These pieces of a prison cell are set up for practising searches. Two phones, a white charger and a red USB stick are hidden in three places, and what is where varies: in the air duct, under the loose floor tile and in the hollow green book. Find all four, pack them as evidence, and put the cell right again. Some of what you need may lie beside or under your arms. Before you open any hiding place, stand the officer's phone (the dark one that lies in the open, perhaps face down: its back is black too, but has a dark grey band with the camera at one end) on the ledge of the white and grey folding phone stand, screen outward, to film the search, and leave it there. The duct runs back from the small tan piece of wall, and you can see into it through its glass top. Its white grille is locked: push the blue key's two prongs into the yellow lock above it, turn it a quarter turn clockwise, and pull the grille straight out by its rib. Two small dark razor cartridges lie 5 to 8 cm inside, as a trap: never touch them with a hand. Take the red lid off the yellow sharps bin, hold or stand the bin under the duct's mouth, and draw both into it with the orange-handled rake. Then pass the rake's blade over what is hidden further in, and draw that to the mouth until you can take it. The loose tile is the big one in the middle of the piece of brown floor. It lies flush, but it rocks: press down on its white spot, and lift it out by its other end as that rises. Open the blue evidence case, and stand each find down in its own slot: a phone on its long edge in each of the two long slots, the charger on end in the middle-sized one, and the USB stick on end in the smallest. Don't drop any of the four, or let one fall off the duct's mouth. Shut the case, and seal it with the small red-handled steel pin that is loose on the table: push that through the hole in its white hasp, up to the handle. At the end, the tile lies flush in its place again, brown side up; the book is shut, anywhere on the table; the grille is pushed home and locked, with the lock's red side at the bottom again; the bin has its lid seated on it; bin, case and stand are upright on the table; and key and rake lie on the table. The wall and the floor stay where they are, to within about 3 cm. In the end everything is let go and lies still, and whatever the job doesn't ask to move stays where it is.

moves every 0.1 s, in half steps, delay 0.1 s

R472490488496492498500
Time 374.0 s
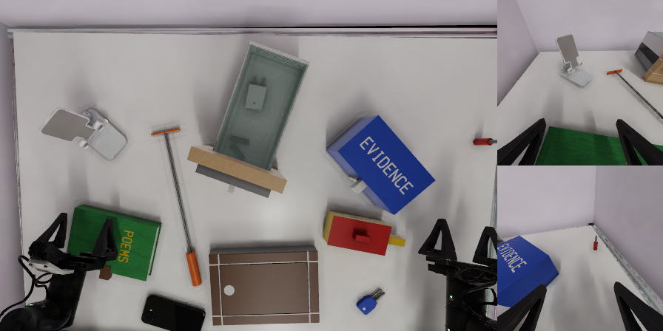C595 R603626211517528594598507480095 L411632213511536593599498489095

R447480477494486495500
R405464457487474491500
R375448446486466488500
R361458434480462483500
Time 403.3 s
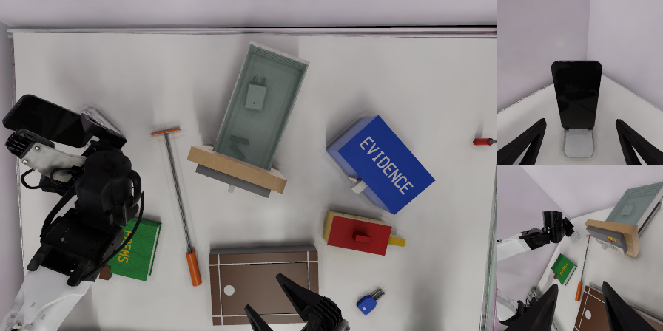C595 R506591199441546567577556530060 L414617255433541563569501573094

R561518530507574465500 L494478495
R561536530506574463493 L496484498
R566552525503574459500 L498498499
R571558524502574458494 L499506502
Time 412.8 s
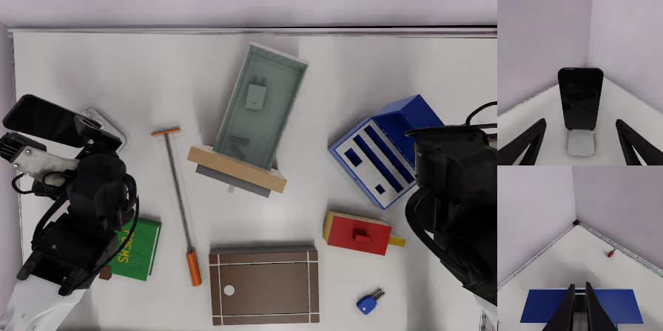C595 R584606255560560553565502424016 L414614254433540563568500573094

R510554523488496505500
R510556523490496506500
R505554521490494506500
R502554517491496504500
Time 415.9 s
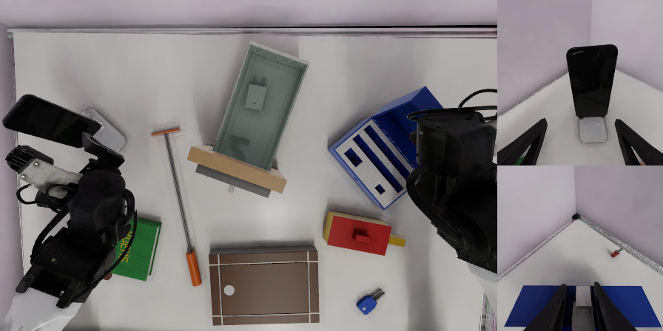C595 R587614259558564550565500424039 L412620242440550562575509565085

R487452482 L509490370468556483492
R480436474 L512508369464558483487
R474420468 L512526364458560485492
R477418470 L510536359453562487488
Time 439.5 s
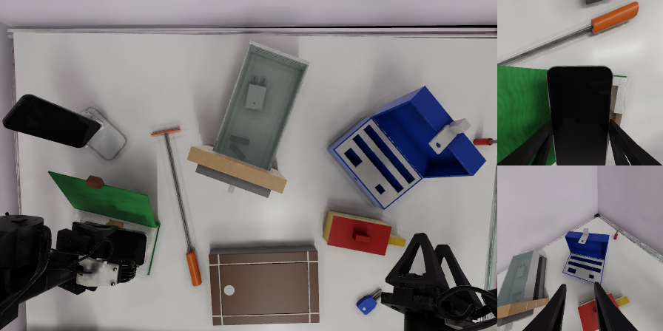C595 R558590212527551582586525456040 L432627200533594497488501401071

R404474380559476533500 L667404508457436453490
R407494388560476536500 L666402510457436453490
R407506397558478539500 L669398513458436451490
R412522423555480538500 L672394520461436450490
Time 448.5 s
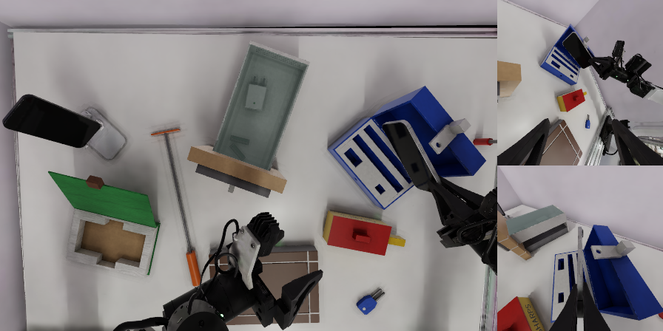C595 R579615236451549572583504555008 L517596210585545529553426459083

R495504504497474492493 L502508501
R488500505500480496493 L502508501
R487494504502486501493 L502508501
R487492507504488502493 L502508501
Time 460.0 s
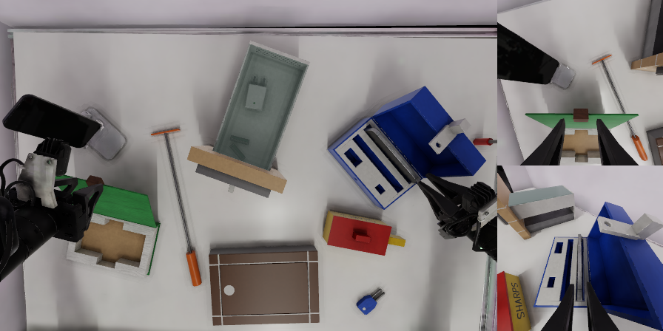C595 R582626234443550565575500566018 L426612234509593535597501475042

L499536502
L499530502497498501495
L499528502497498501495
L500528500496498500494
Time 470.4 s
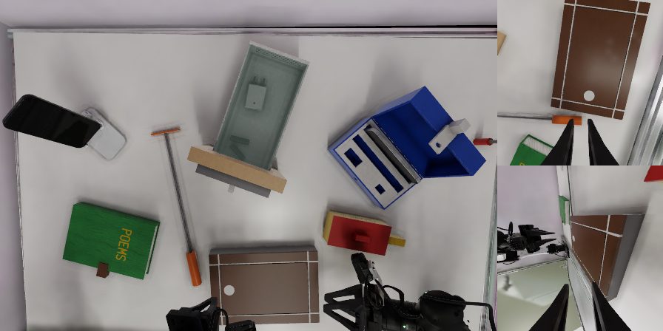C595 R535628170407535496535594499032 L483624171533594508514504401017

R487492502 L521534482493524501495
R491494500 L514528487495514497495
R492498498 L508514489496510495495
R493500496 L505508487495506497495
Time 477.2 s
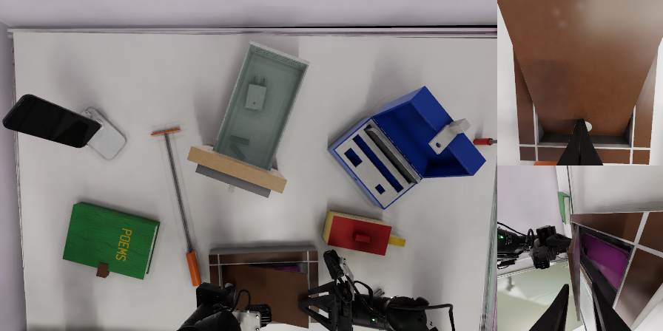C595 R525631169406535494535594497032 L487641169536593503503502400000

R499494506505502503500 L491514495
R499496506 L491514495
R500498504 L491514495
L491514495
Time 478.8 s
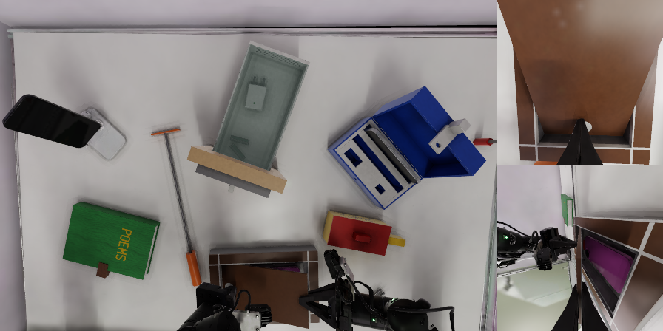C595 R524631170406534496534594500005 L487641169536593503503502400000

L491514495
L491514495
L491514495
L491514495
L491514495
L491514495
L491514495
L491514495
L491514495
L491514495
L491514495
L491514495
L491514495
L491514495
L491514495
L491488495
L491464495
L491428495497500505540
L491392495498500504540
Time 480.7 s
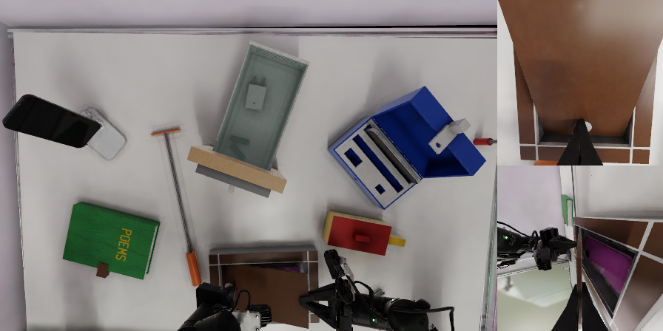C595 R524631170406533496533594498005 L486641169534594502503501400010

R501478498 L496374498500500500540
R501458498 L502362501505500496538
R519436507505500498496 L498378499505500494540
R533416519510500498496 L495396497505500496531
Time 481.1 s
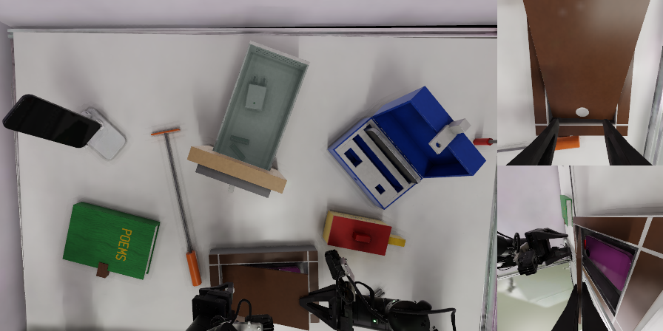C595 R525629169406535497535593495005 L487629169532595501503500400078

R569412545516504499496 L493424496504500497512
R598416567524506501496 L495438497504500497505
R618428590535510498496 L497444501505500494500
R621436592539510495496 L501444503506500492500
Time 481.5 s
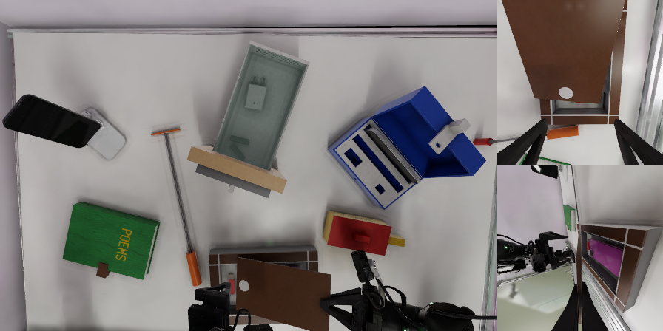C595 R538620180407537507537593494005 L486626168530595499503498400089

R609442586542506493496 L503444504506500492500
R601446584542506493496 L503444506507500490500
R578456584543506491496 L503448506507500490500
R560468588541506490496 L504462505506500492500
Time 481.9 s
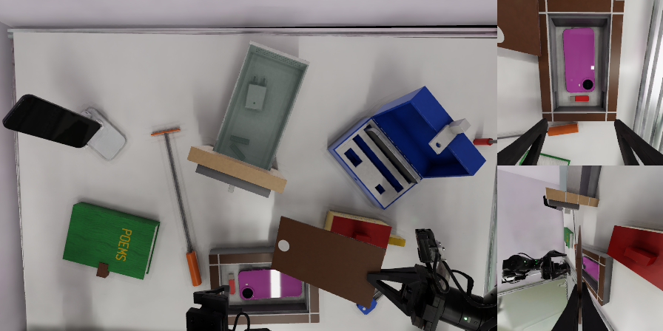C595 R556614195412540523542591503005 L486622168533595501503500400089

R530484581536504492496 L501482503
R512492581532504490496
R501490572531504492496 L497512501
R496484568533504492496 L499512502
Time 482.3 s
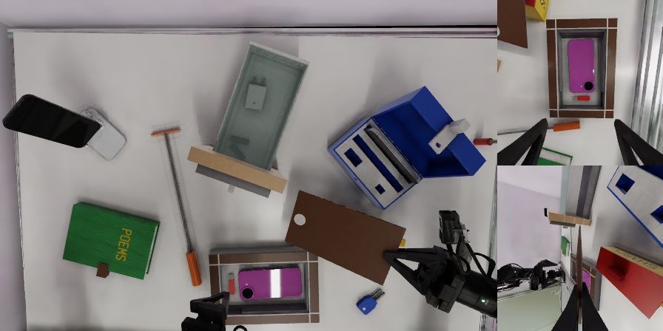C595 R560617203414542528546589505005 L486618168535594503503502400089

R496472552531502493496 L499510502
R495466540527500496496 L499510502
R494464533524498497496 L499510502
R494466529523496499496 L499510502
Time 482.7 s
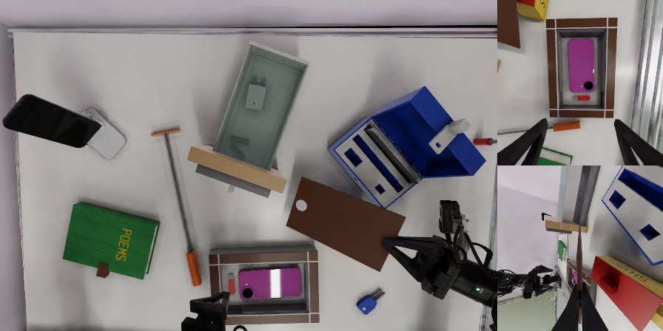C595 R560618207416543532547588507005 L486618168535594503503502400089

R495466527523496499496 L499510502
R494468524523496499496 L500510500
R495470522521496499496 L500510500
R497480514514496498496 L499508502
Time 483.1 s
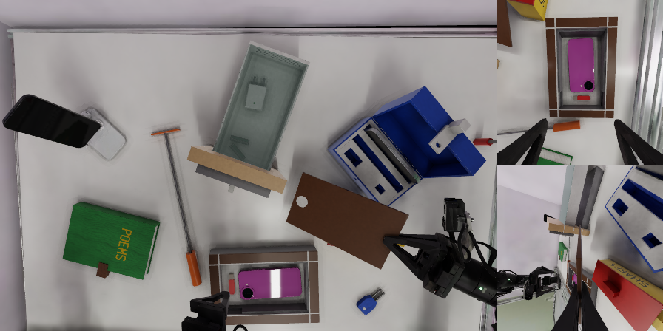C595 R559615209415541534547587512005 L486619168534594502503501400089

R499490506510498498496 L500504500
hold
R500502496
R500504496
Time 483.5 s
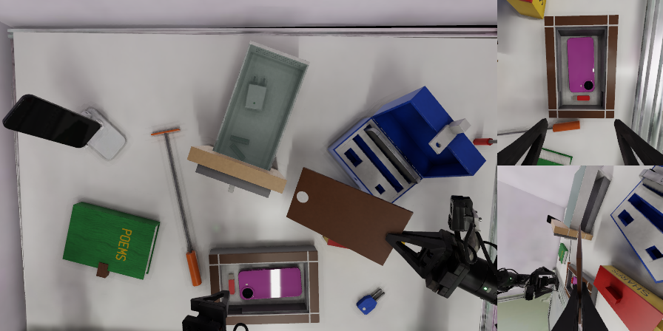C595 R559613211415540535548586517005 L486619168534594502503501400089

R501504494
R501504494
R500504496
R500504496
R500504496
R500504496
R500504496
hold
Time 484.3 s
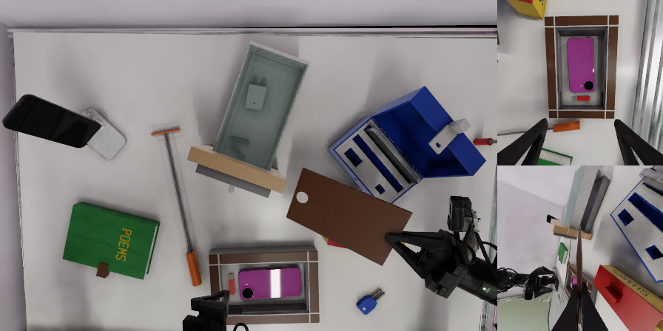C595 R559614210415540535548586517005 L486619168534594502503501400089

hold
hold
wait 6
L500510500498500512495
L499520502499500524495
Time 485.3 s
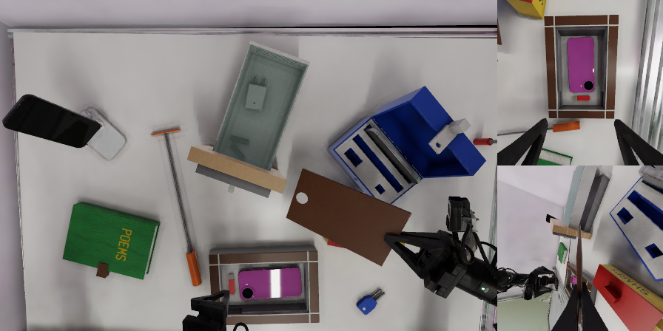C595 R559614210415540535548586517005 L486619169534594502503501400089

L497532501498500544495
L497536496496500555495
L491534491496498559495
L481532488495496561495
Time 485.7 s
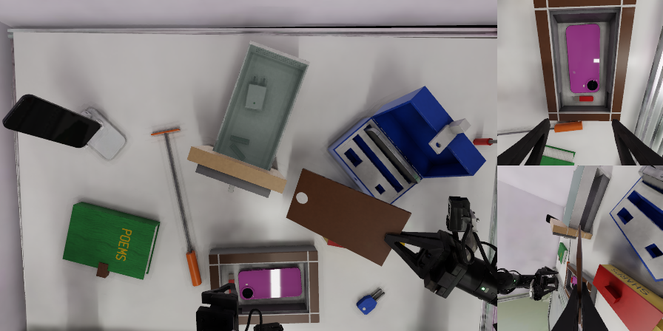C595 R559614210415540535548586517005 L490626171515599502501502400081

L471534487497496553495
L470536489498496544495
L469532486498496530495
L478524491499498520495
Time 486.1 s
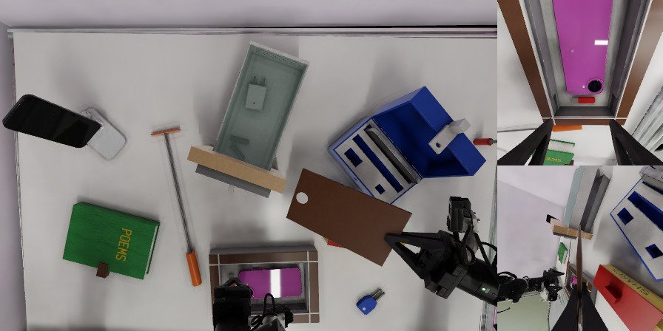C595 R559614210415540535548586517005 L488633170495600500502500400075

L488508494499498511495
L491500491498500508495
L491500491499500506495
L491500491499500506495
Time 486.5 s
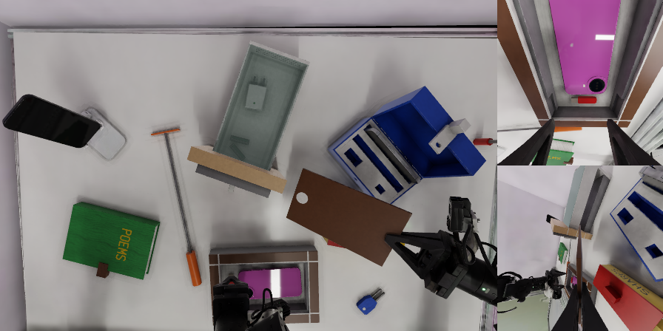C595 R559614210415540535548586517005 L487634170493600500503501400068

L491500491499498506500
L491500491498498508500
L492500489499500506500
L493500492497500505500
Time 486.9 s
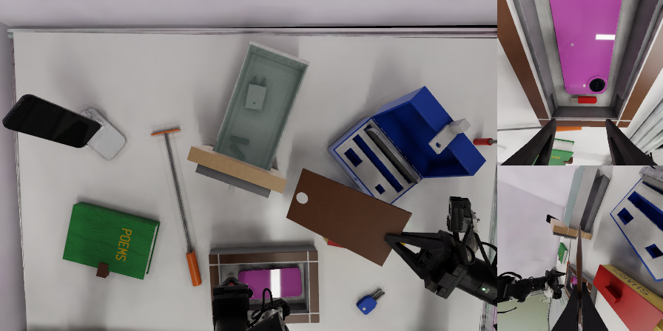C595 R559614210415540535548586517005 L487635169492600501503501400066

L496498495
L496498498
hold
hold
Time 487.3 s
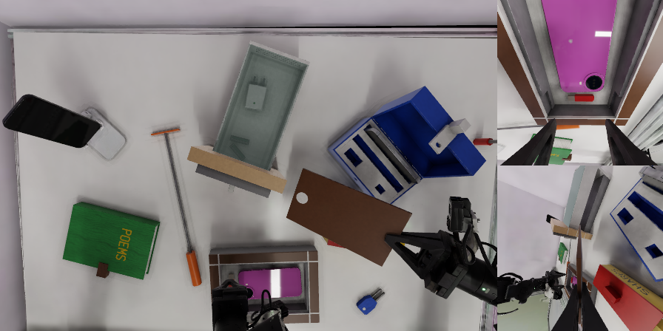C595 R559614210415540535548586517005 L486635168490599500503500400066

L504498502
L504498502
L504498502
L504498502
L504498502
L504498502
L503498504
L503516504
L501532503
L501532503
L497544501501500503500
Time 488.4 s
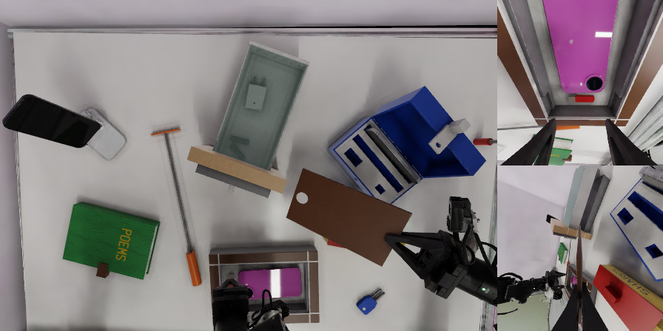C595 R559614210415540535548586517005 L487636169491600500503501400066

L496548500
L494550499
L492544498
L494538499
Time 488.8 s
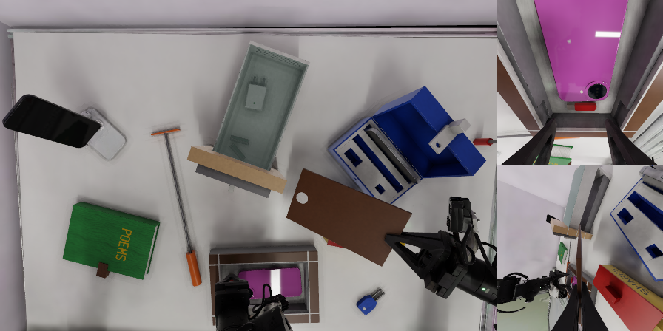C595 R559614210415540535548586517005 L486641169490599500503500400066

L496534500
L496534500
L494536499
L492534498
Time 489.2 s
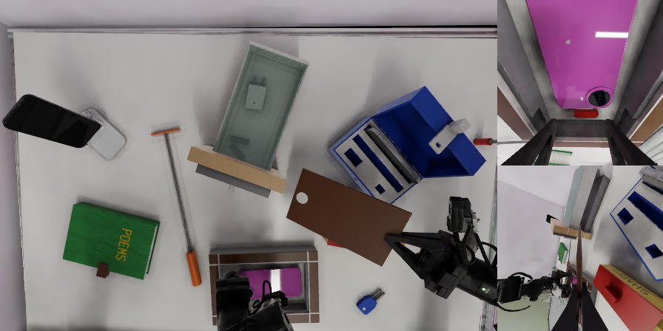C595 R559614210415540535548586517005 L487643169491600500503500400066

L492528498
L492522498
L492518498
L490518497
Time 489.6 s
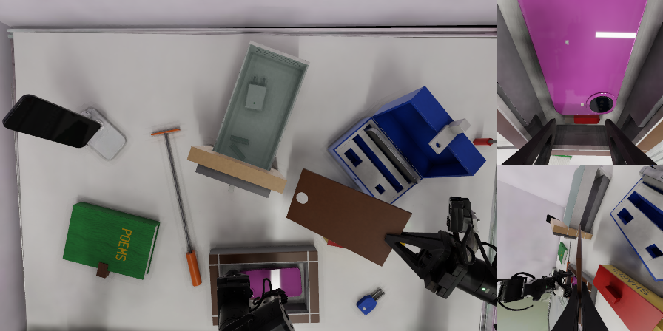C595 R559614210415540535548586517005 L487645169491600500503500400066

L490518497
L490514497
L496508498
hold
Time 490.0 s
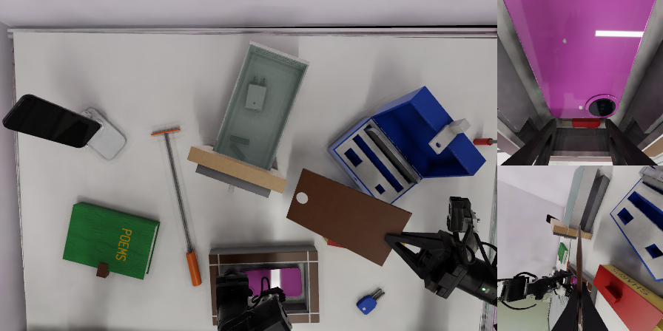C595 R559614210415540535548586517005 L486647169490599500503500400066

hold
hold
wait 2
L500500500500500500494
L500500500500500500494
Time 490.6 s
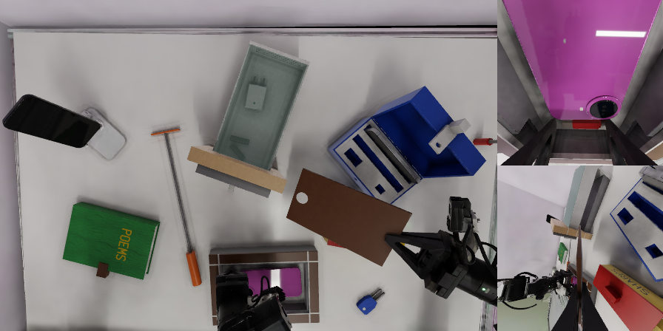C595 R559614210415540535548586517005 L486647169490599500503500400064

L500500500500500500488
L500500500500500500488
L500500500500500500488
L500500500500500500488
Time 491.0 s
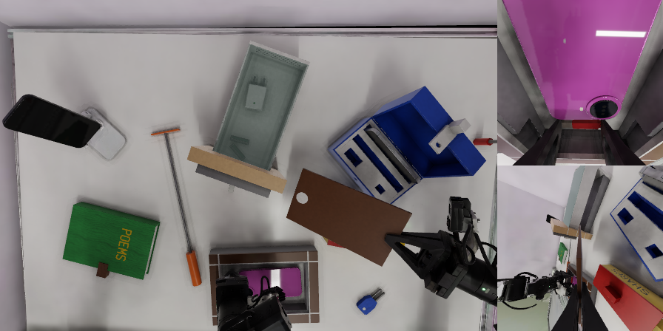C595 R559614210415540535548586517005 L486647169490599500503500400049

L500500500500500500489
L500500500500500500494
L500500500500500500494
L500500500500500500494
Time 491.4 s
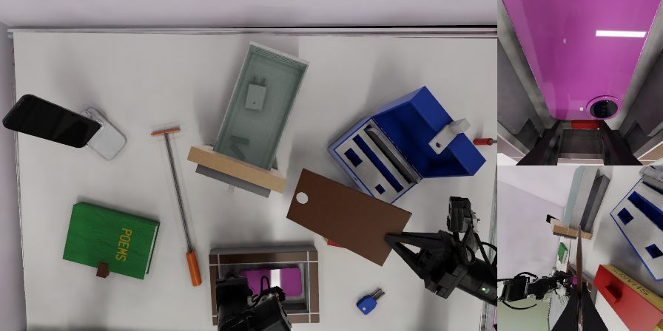C595 R559614210415540535548586517005 L486647169490599500503500400048

L500500500500500500504
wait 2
L500482500
L498464499
L498442499
L498420499
L480394499501516498500
L459376497502530496500
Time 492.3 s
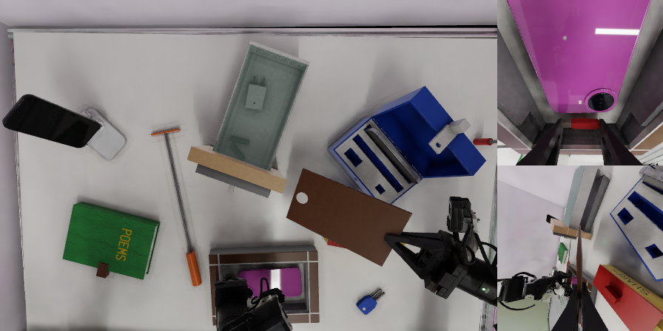C595 R559614210415540535548586517005 L486643169488599499503500400048

L422386489501552494500
L396402484501568494500
L375442476501578498500
L380472480502582496500
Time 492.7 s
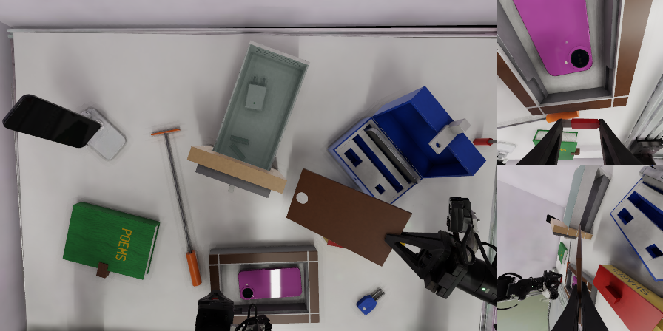C595 R559614210415540535548586517005 L472631164488599501479499402048

L391504479503584495500
L400522480505584491500
L418538484506576489500
L433550490508570489500
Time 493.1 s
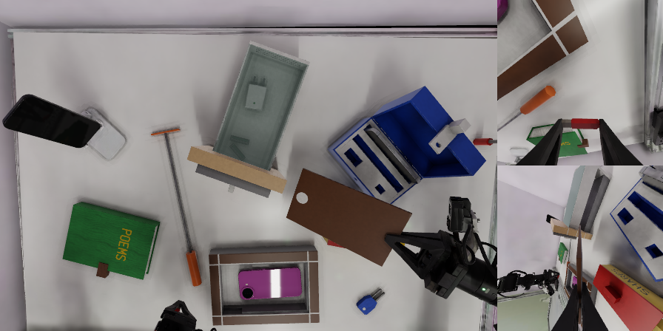C595 R559614210415540535548586517005 L451636157486599502446494416048

L469554504508552489500
L495558513508536489500
L518544523509522487500
L522536523508514489500
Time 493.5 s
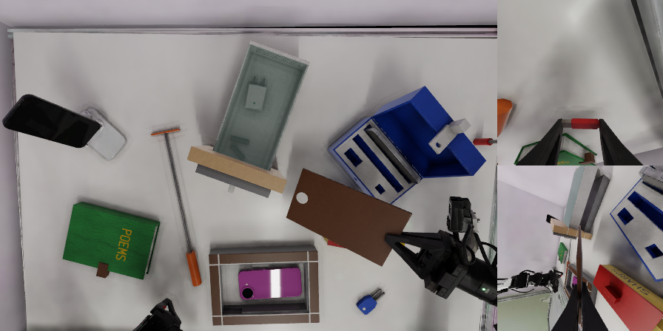C595 R559614210415540535548586517005 L445645156489599506431497428048

L516522517505508491500
L511510514504506493500
L507500513503504495500
L504500509
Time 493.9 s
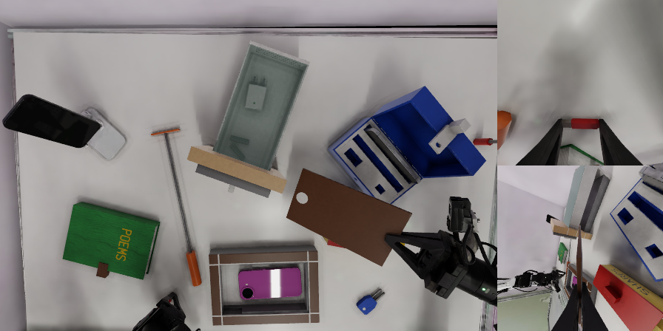C595 R559614210415540535548586517005 L446648156491599507429498429048

L504500509
L503500508
L504500509
L503500508
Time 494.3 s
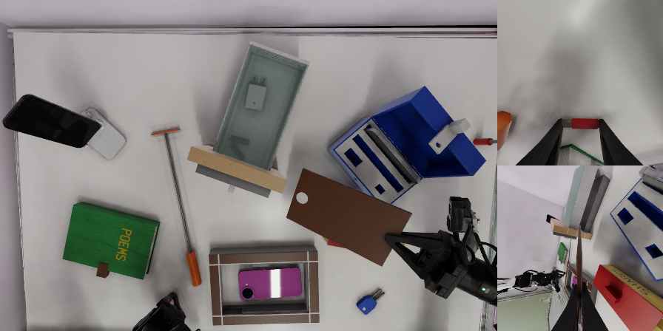C595 R559614210415540535548586517005 L446648156491599507429498430048

L503500508
L503500508
L503500508
L503500508
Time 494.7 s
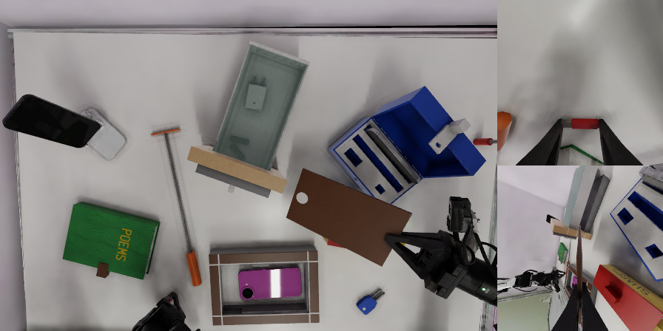C595 R559614210415540535548586517005 L446648156491599506428498430048

L503500508
L503500508504500497518
L503500508504500497518
L503498508503500499514
L504498505
